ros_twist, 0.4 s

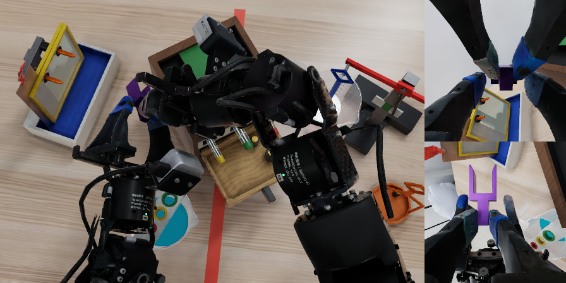R 339 94 221, 4 74 -67, 4 -67 -74, 10. L 346 106 208, 100 7 -3, 2 -66 -75, 39. Camera 132 -12 818, 28 4 -96, 13 -99 0

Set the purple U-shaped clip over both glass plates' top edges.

right_twist: {linear: {x: 0.000, y: 0.000, z: 0.000}, angular: {x: 0.00, y: 0.00, z: 0.00}}
right_gripper: {position: 0.000}
left_twist: {linear: {x: 0.004, y: 0.000, z: 0.000}, angular: {x: -0.01, y: 0.00, z: -0.02}}
left_gripper: {position: 0.032}
